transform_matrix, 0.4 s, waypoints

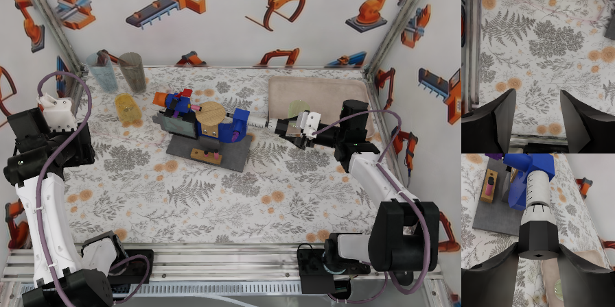R 332 -169 205, 39 89 -22, 84 -25 48, 43. L 237 376 234, 71 6 -71, 9 -100 0, 51. Camera -172 7 954, 49 -2 -87, -1 -100 2
right matrix: -0.371 0.842 0.391 0.332 0.372 -0.251 0.894 -0.169 0.851 0.477 -0.220 0.205; gripper: 0.043
left matrix: 0.703 0.092 0.705 0.237 0.068 -0.996 0.062 0.376 0.708 0.004 -0.706 0.234; gripper: 0.051

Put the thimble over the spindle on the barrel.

right matrix: -0.367 0.844 0.390 0.336 0.371 -0.252 0.894 -0.165 0.853 0.473 -0.221 0.205; gripper: 0.000
left matrix: 0.704 0.091 0.704 0.237 0.067 -0.996 0.061 0.376 0.707 0.004 -0.708 0.234; gripper: 0.052
